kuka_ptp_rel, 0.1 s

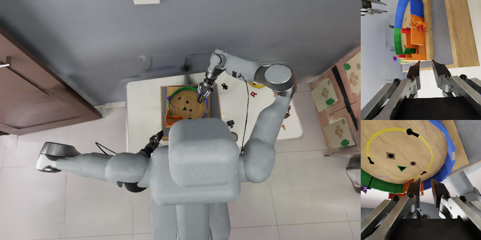R joints 36 62 -98 71 -134 -21 73, 430 -88 195, -47 32 -82, -68 -73 10, 21. L joints 4 -15 113 -126 15 27 -46, 257 151 141, 75 -48 -46, -52 1 -85, 20. Camera -43 50 1316, 31 -1 -95, -5 -100 0

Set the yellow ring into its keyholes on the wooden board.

R: PTP_REL {A1 0.04, A2 -0.54, A3 -0.29, A4 -0.52, A5 0.38, A6 0.36, A7 0.31}
R: GRIP(22.8)
L: GRIP(20.7)
